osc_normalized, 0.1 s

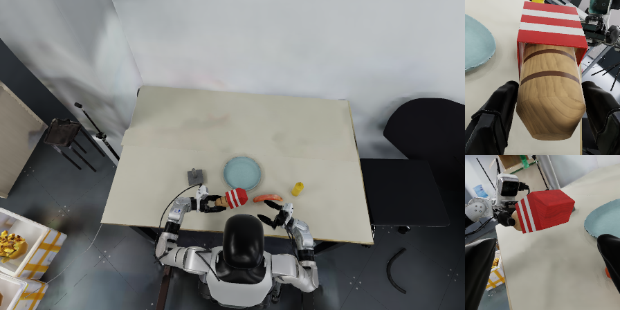R 234 -88 113, 41 91 9, 85 -34 -41, 82. L 254 86 95, 19 -97 -16, -86 -24 45, 48. Camera -95 42 1193, 47 1 -88, 7 -100 2

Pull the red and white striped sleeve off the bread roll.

[0.009, 0.038, 0.028, 0.067, 0.050, -0.022, -1.00, -0.001, -0.017, 0.030, -0.097, 0.057, 0.024, -0.12]
